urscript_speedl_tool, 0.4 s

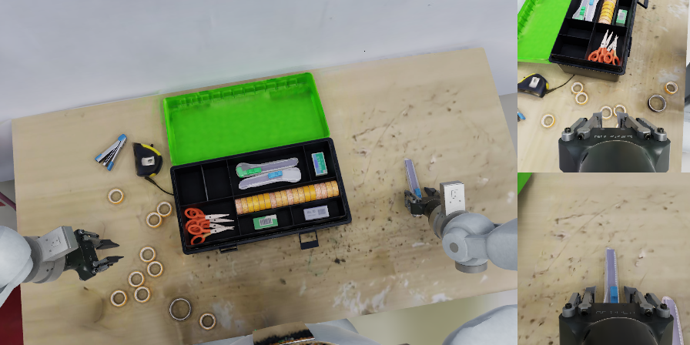R 365 1316 324, -7 85 53, 99 -1 14, 44. L -281 1162 161, 42 89 18, 39 0 -92, 23. Camera 1340, 0 96 27, 100 0 0

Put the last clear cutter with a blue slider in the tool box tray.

speedl(in_tool([-0.007, 0.000, 0.022, 0.00, 0.00, 0.00]), a=5) # right
rq_move(146) # right
speedl(in_tool([0.000, 0.000, 0.000, 0.00, 0.00, 0.00]), a=5) # left
rq_move(199) # left
